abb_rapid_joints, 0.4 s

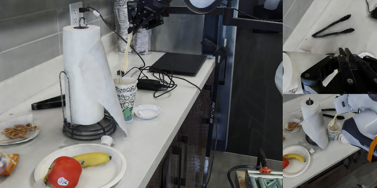R joints 24 -37 -66 -135 -49 154 -123, 443 -412 296, 58 -33 -75, -79 -43 -43, 11. Camera 307 683 502, 9 -93 -36, -100 -10 0
MoveAbsJ [23.8,-37.4,-65.9,-134.9,-48.7,153.5,-123.3], vmax, fine, tool0;
g_MoveTo 10.6;

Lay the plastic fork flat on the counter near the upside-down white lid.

MoveAbsJ [12.6,-32.3,-58.2,-138.9,-47.4,157.1,-99.2], vmax, fine, tool0;
g_MoveTo 0.0;
